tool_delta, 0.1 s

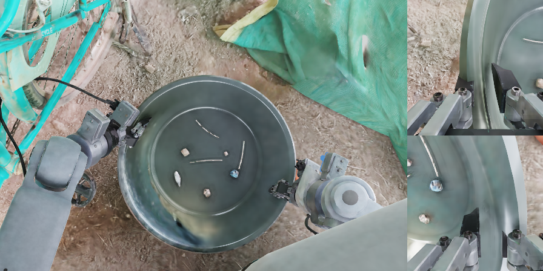R 174 1039 159, -30 93 20, 88 35 -31, 15. L -140 972 332, 44 71 55, 78 0 -63, 18. Camera 1195, 0 96 28, 100 0 0

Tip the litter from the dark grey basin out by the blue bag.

R536495490505511499485 L555496501504510508482
